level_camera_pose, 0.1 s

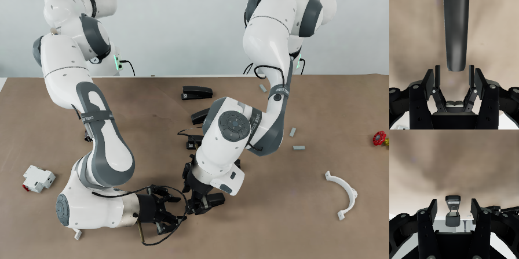R -29 866 327, 73 64 24, -31 0 95, 58. L -3 820 336, -26 96 -8, 31 0 -95, 58. Camera 891, 1 81 58, 100 -2 0
R493716332573564524469500595058 L499705334474596492531500405058

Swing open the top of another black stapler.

R493717332573565524469500595058 L500705333474596492531500405058
